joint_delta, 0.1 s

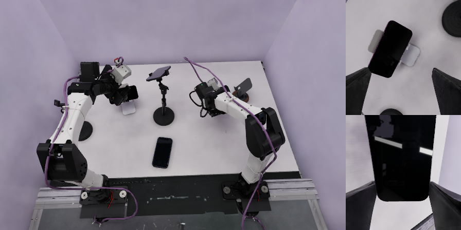R joints 27 102 73 -44 46 5, 359 -262 115, 50 -56 -66, 3 -75 66, 71. L joints -3 86 80 -38 26 41, 398 230 230, 62 -46 -63, -73 -65 -24, 87. Camera -185 7 963, 52 -1 -85, -3 -100 -1

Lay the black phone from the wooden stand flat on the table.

R554436453442439608459 L462489549450443355501
